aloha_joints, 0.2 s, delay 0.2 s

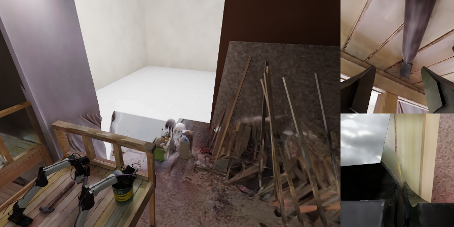R joints -23 120 115 -54 -12 -19, 469 -451 149, 56 -1 -83, -1 -100 1, 6. L joints -31 141 143 -84 -1 109, 459 43 112, 13 -7 -99, -63 77 -13, 74. Camera -380 -1108 1363, 84 30 -45, 34 -94 0
[-0.540, 2.460, 2.502, -1.465, -0.010, 1.911, 0.85, -0.399, 2.087, 2.005, -0.934, -0.208, -0.334, 0.07]

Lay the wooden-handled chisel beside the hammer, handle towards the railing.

[-0.549, 2.494, 2.479, -1.542, -0.004, 1.916, 0.87, -0.394, 2.094, 2.012, -0.911, -0.227, -0.327, 0.00]
